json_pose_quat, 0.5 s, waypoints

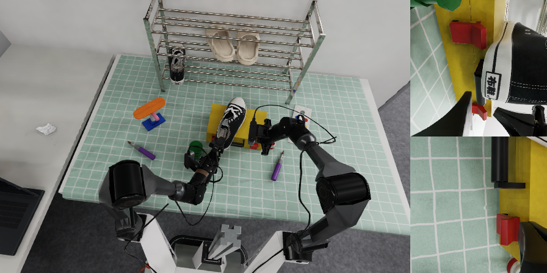R 357 -136 103, 25 31 -92, 97 -4 25, 0. L 284 13 131, 90 -35 -27, 25 -9 96, 100. Camera -117 40 910, 50 3 -87, 11 -99 3
{"right": {"position": [0.357, -0.136, 0.103], "rotation": [0.022, -0.693, -0.693, -0.200], "gripper": 0.000}, "left": {"position": [0.284, 0.013, 0.131], "rotation": [0.501, 0.656, 0.450, 0.341], "gripper": 0.100}}

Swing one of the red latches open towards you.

{"right": {"position": [0.357, -0.138, 0.097], "rotation": [0.022, -0.687, -0.699, -0.200]}, "left": {"position": [0.283, 0.013, 0.132], "rotation": [0.501, 0.656, 0.450, 0.340]}}
